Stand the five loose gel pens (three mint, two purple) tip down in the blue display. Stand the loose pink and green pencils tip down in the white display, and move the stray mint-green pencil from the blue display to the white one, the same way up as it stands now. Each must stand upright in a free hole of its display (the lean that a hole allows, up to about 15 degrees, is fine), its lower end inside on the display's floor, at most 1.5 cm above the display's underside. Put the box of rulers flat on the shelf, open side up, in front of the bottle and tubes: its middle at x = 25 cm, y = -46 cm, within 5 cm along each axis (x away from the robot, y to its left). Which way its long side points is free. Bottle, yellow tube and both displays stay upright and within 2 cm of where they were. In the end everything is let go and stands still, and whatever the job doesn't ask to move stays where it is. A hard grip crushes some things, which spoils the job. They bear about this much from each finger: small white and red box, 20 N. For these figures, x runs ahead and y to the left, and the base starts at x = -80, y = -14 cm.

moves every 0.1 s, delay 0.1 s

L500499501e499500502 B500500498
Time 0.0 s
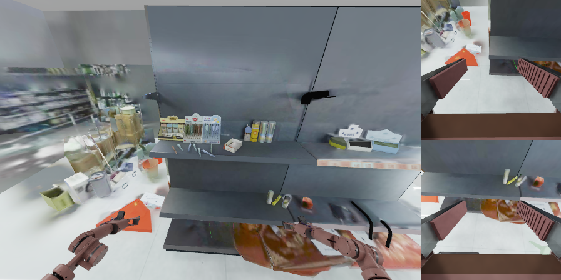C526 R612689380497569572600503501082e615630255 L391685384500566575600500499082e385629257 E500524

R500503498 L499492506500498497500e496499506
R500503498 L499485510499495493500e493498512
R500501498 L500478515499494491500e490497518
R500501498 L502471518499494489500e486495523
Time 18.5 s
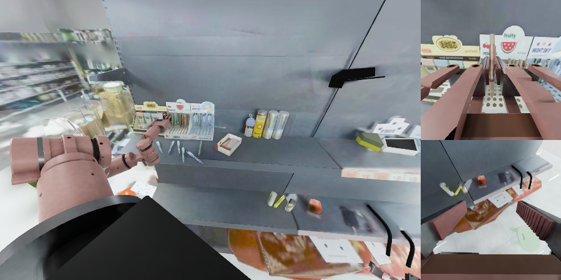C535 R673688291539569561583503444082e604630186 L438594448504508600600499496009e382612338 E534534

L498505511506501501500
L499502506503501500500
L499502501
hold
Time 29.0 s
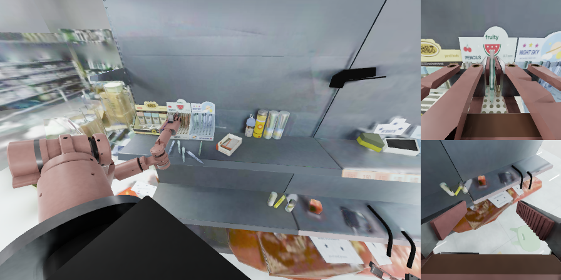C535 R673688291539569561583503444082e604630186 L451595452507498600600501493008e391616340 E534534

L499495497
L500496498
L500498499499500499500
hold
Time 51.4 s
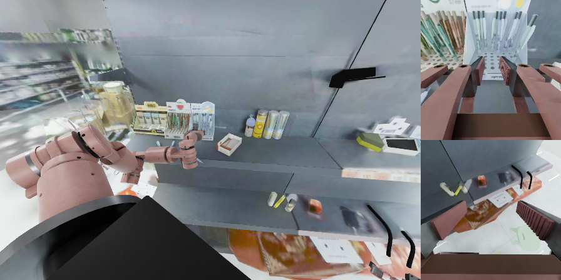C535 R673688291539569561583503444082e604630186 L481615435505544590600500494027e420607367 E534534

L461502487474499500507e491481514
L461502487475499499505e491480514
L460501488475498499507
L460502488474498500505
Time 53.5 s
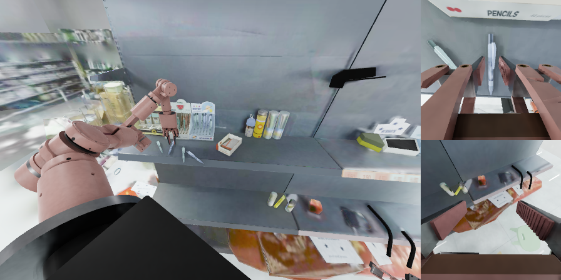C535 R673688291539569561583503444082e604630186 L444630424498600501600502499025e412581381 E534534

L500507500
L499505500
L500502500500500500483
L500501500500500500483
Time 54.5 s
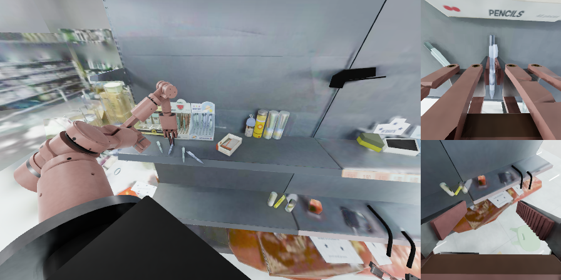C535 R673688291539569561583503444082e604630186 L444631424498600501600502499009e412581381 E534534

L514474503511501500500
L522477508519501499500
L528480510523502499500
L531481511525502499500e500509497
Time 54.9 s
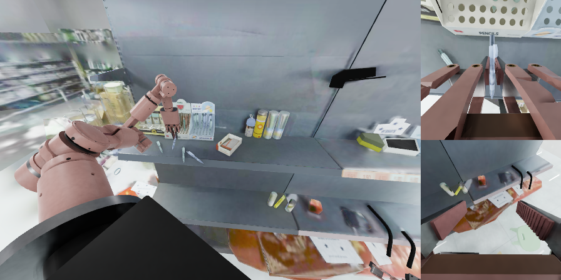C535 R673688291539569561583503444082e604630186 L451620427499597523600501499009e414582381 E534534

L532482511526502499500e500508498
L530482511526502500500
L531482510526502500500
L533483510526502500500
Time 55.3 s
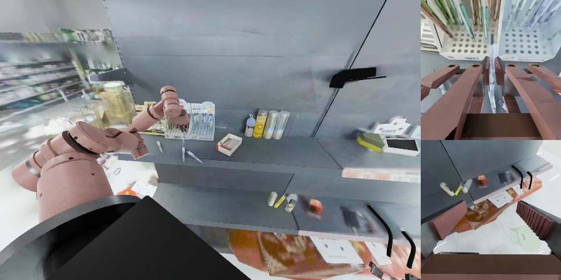C535 R673688291539569561583503444082e604630186 L464611433501580560600500498009e416586380 E534534

L533483509526502500500
L532483509526502499500
L532483509526502500500
L531483509526501500500
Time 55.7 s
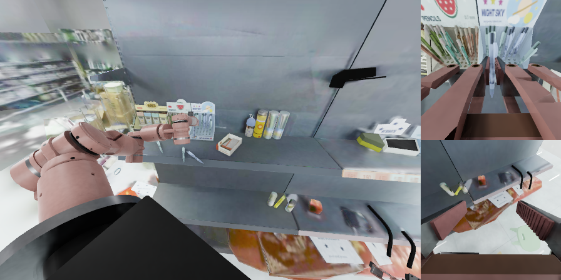C535 R673688291539569561583503444082e604630186 L479602437504549587600500496009e420590379 E534534

L526487513524501500500
L520493516522502500500
L510499519518501500500
L503504521515500500500
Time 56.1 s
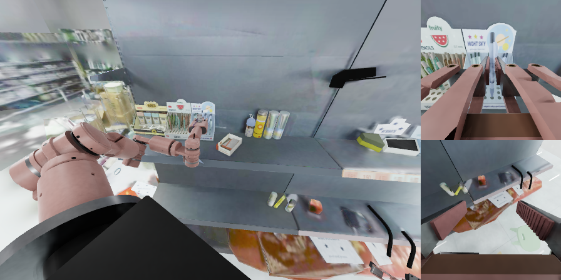C535 R673688291539569561583503444082e604630186 L490597444507515599600500493009e423594377 E534534

L501503516511500500500e494513491
L500504510507500501500e496513491
L499503505
hold
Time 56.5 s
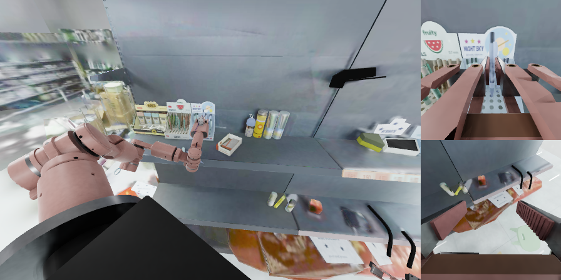C535 R673688291539569561583503444082e604630186 L490598450507500600600501493009e421598375 E534534

hold
hold
L500504501
L501507502
L501509501
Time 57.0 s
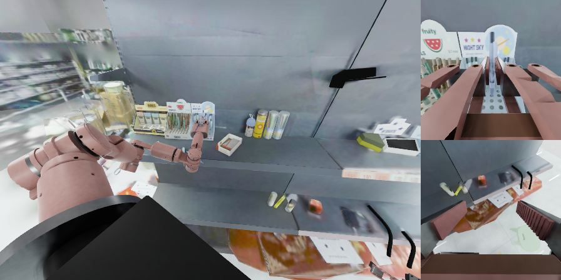C535 R673688291539569561583503444082e604630186 L491599450507499600600501493009e421598374 E534534

L500510501
L500511501e499510493
L500512500e499511492
L499513500
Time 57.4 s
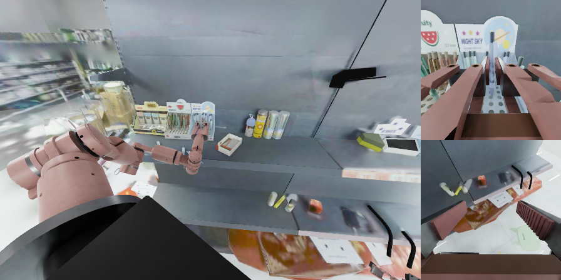C535 R673688291539569561583503444082e604630186 L491604451507499600600501493009e421601372 E534534

L500512500
L500512500
L500511500
L500508500
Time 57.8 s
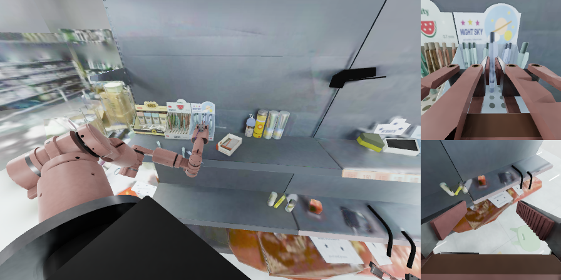C535 R673688291539569561583503444082e604630186 L490609451507499600600501493009e421603371 E534534

L500506500
L500504499
L500503499e499505495
Le499505496
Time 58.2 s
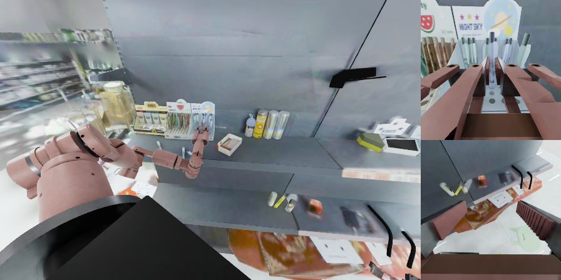C535 R673688291539569561583503444082e604630186 L491611451507499600600501493009e421604370 E534534

hold
hold
hold
hold
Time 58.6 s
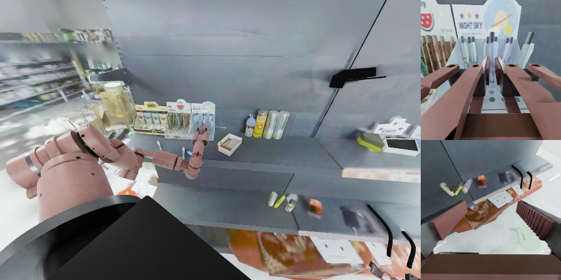C535 R673688291539569561583503444082e604630186 L491611451507499600600501493009e421605369 E534534

hold
L500500500500500500509
L500500499499500500509
L500500492500500500508
L499499486
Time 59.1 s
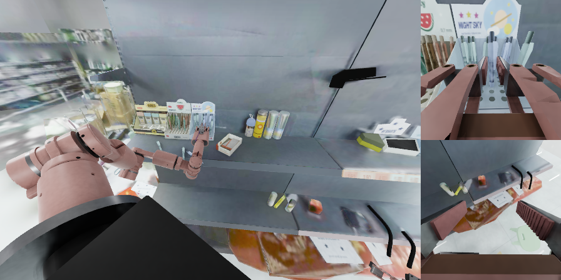C535 R673688291539569561583503444082e604630186 L491611450507499600600501493016e421605369 E534534

L492501482495499499500
L485501480491497498500
L472503482485494496506
L461506485479492494506
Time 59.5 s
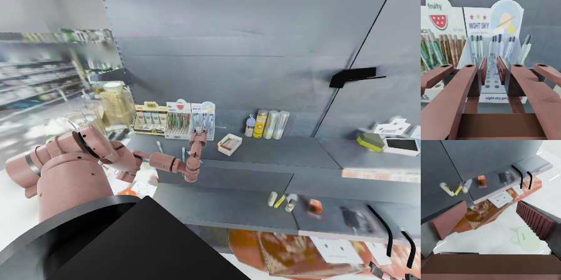C535 R673688291539569561583503444082e604630186 L485612442503509600600498497019e419607367 E534534

L457506486476491493508
L455505486475490493505
L456504486475490493507
L456504487475490493505
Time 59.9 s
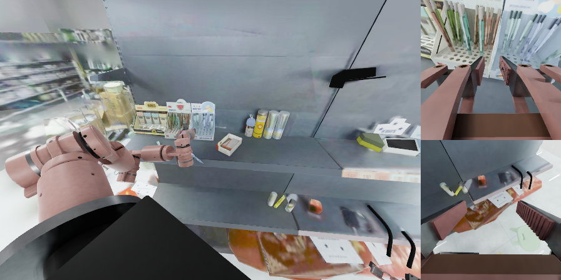C535 R673688291539569561583503444082e604630186 L465616435491546588599492515028e416606367 E534534

L455504486475490493507
L456502486476490492505
L456502487476489492507
L456503487475489493505
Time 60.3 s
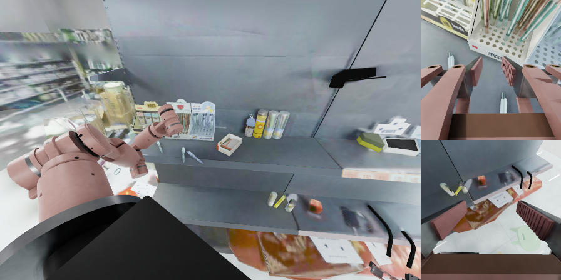C535 R673688291539569561583503444082e604630186 L445618429485578561594492534035e417601370 E534534

L458502488476490493507
L460501488478490493505
L471501491485493495505e484482509
L481500495491496496500e482486506
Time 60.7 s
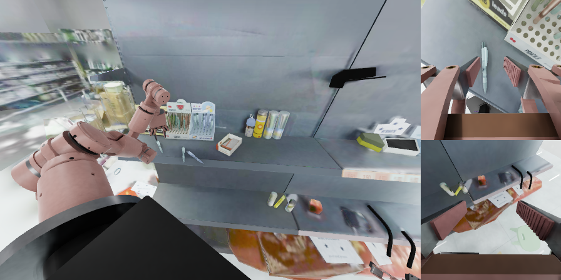C535 R673688291539569561583503444082e604630186 L427619424485595528587499549043e416594375 E534534

L490500498495498499500
hold
hold
hold
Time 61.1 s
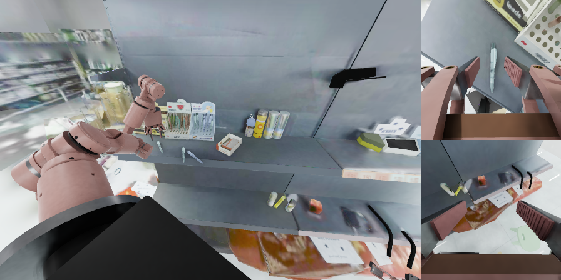C535 R673688291539569561583503444082e604630186 L423619423486597522585501552044e412590376 E534534

hold
L501509501494501496489
L501519502487502493489
L501520502487501493484
L500518502489500494490e488489503
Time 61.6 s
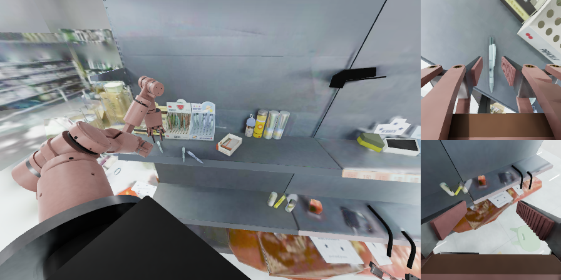C535 R673688291539569561583503444082e604630186 L424625423493599509587501550032e411589376 E534534

L500515501493500496494e487493501
L498512500497500499500
L500508500
L500505500
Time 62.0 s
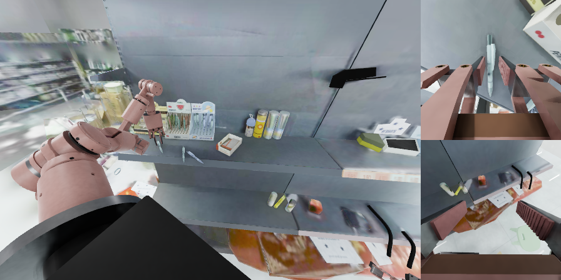C535 R673688291539569561583503444082e604630186 L424630424498600501586501550025e408587377 E534534

L500503500500500500483
L499501500500500500483e492497500
L500500500500501500492e492496500
hold
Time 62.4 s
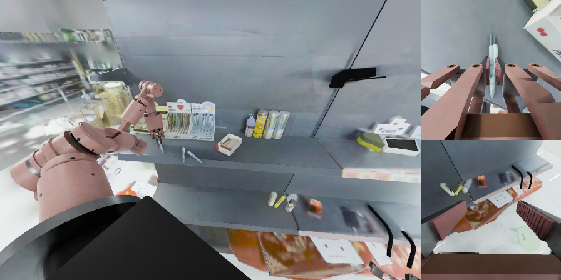C535 R673688291539569561583503444082e604630186 L424632424499600501587501550009e406587377 E534534

hold
hold
hold
hold
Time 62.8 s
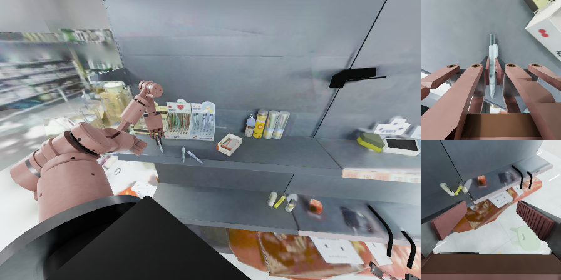C535 R673688291539569561583503444082e604630186 L424632424498600501587501549009e406586377 E534534

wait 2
L503487500502500500500
L505475499504501501500
L516474504511504503500
L527478509518506505500
L534481511522508506500e500504499
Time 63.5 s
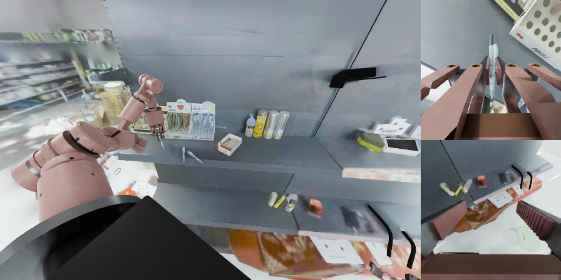C535 R673688291539569561583503444082e604630186 L428622425495599514589498546009e407585378 E534534

L538483511524509507500e496501500
L536484511525509508500
L538483511525510507500
L539483511525510507500
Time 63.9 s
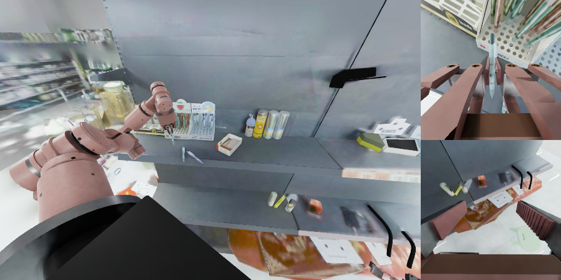C535 R673688291539569561583503444082e604630186 L444613431489585551594492533009e409586378 E534534

L538484511525509508500
L539484510525509508500
L539484510524509508500
L539484510524509508500
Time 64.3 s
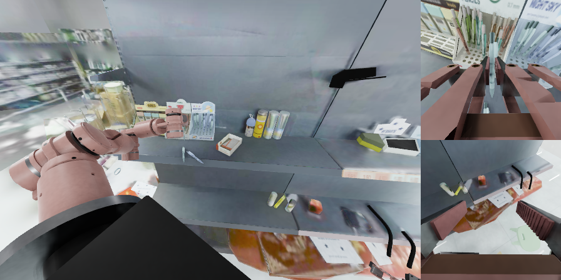C535 R673688291539569561583503444082e604630186 L461605436490557581598493517009e414587380 E534534

L539483511525509507500
L532487514524509506500
L525492516522508505500
L513499519519506503500
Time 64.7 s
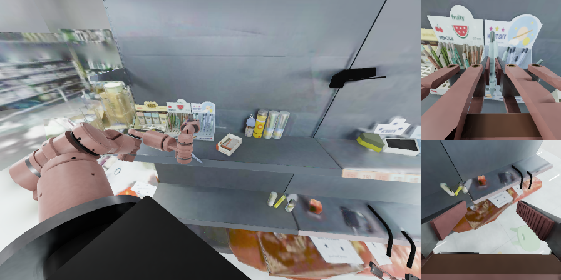C535 R673688291539569561583503444082e604630186 L478598442499523597600497501009e418589380 E534534

L505504521516505502500e481514490
L500505517511504502500e484517488
L498504511506502500500
L499502505
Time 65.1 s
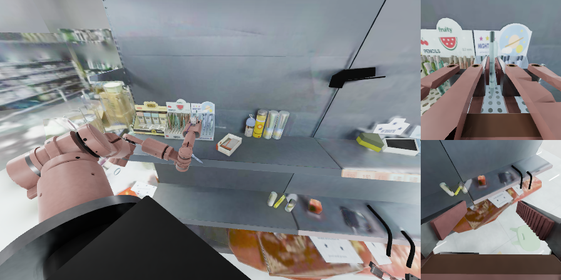C535 R673688291539569561583503444082e604630186 L481599449507502600600500493009e412593377 E534534

hold
hold
hold
L499504502
L498507504
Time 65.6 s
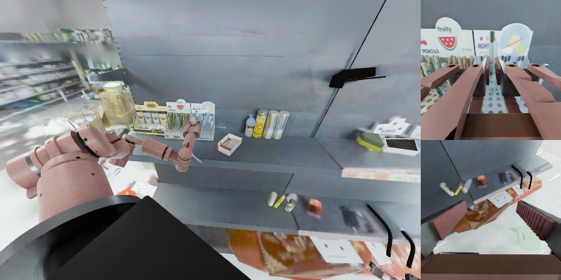C535 R673688291539569561583503444082e604630186 L481600450507500600600500493009e412593377 E534534

L498508503
L498509503e497510493
L499511502e497513491
L499513500
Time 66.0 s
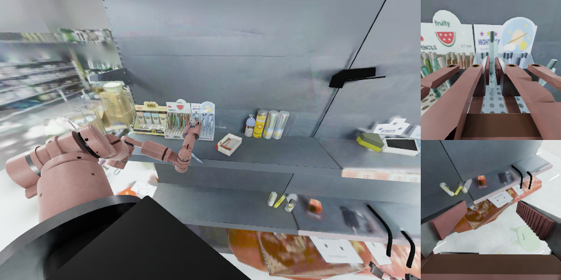C535 R673688291539569561583503444082e604630186 L480603452507500600600500493009e410595375 E534534

L499512500
L499512500
L500512500
L500511500
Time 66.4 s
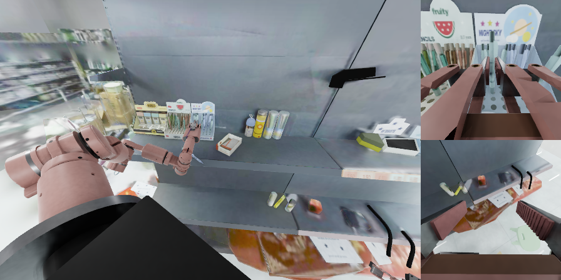C535 R673688291539569561583503444082e604630186 L479608452506500600600500494009e410598373 E534534

L500509499e499508494
L500507499e499508493
L499504500
L500502500
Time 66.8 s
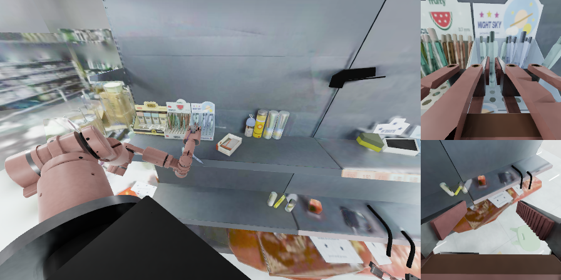C535 R673688291539569561583503444082e604630186 L479611452507500600600500493009e410600371 E534534

hold
hold
hold
hold
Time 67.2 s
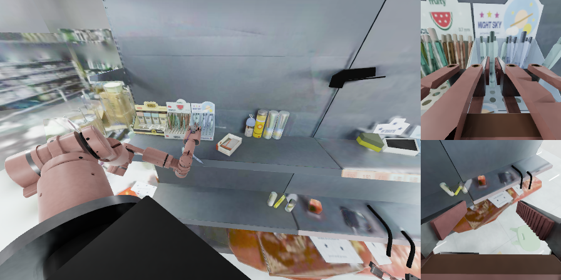C535 R673688291539569561583503444082e604630186 L479611452507500600600500493009e410601371 E534534

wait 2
L500501500500500500508
L500501499500500500508
L500500494500500500508
L499499489
L498500482497500500500
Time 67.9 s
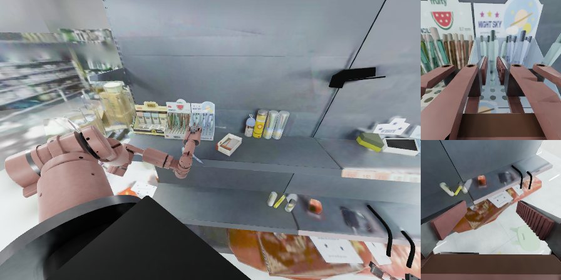C535 R673688291539569561583503444082e604630186 L479612450507500600600500493017e410601371 E534534

L497501477494499500500
L494503477487498499505
L491505477480497498505e503506495
L490505476476496497508e511505498
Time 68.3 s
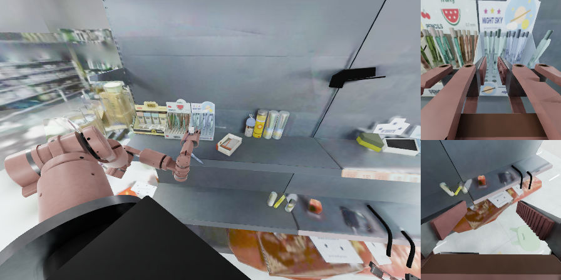C535 R673688291539569561583503444082e604630186 L477613441504515599600500496021e411603370 E534534

L489506476474495497506
L491503477475496497507
L491503477474496496505
L491502477474495496507
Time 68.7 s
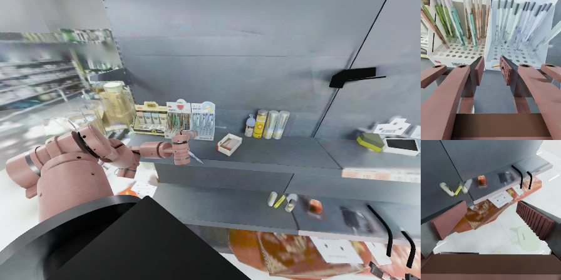C535 R673688291539569561583503444082e604630186 L471616430498553585600498504029e418603370 E534534

L490502477475495497505
L491502477475495497507
L491502477474495497506
L492502478475496497508
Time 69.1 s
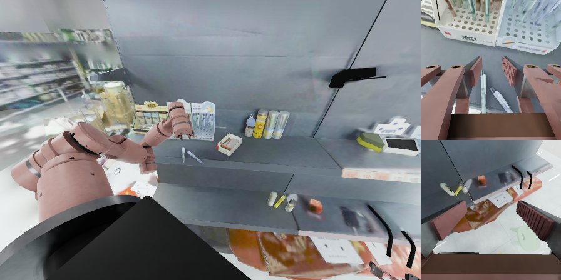C535 R673688291539569561583503444082e604630186 L465618419494583556599498513037e429598373 E534534

L490502480477495497505e509483509
L494501485484496497500e500485509
L495499491490497499500
L497500496495499500500
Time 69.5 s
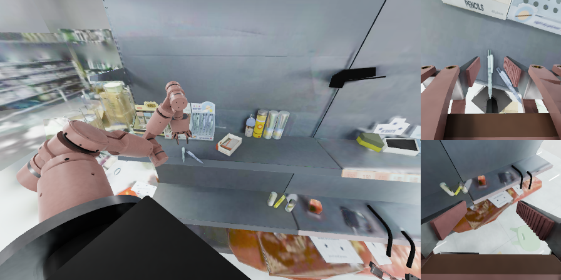C535 R673688291539569561583503444082e604630186 L462620411494596528598500519043e434593375 E534534

hold
hold
hold
L500508501494500499494
L500516503489500498494
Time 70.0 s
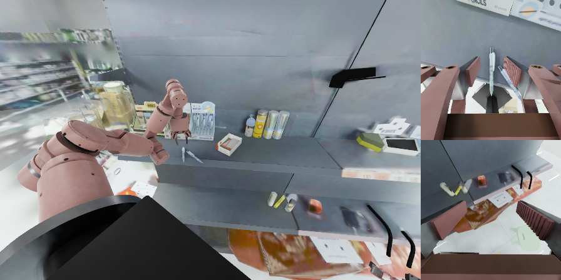C535 R673688291539569561583503444082e604630186 L462620410495597524598501519042e434592376 E534534

L499517504488499498488
L498517504487499499491e482487509
L498515504490500499490e481487509
L496513503492500500494
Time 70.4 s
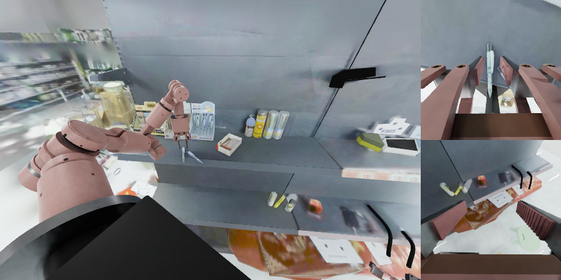C535 R673688291539569561583503444082e604630186 L462627412498600506598501519028e430589378 E534534

L499512501495500500500
L499510501
L500507501e489498502
L500504500e488497503
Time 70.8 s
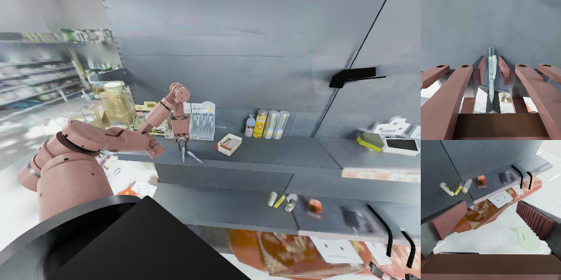C535 R673688291539569561583503444082e604630186 L462632413498600500598502519024e427588379 E534534

L497502500500499500483
L499501500500499500484
L500500500500500500492
hold
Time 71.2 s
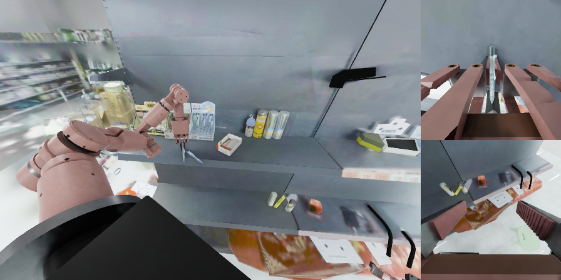C535 R673688291539569561583503444082e604630186 L462633413498600500598502520008e425587379 E534534

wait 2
L501487500502500500500
L503474499504501501500
L511473504512502501500
L516476509518503501500e499491505
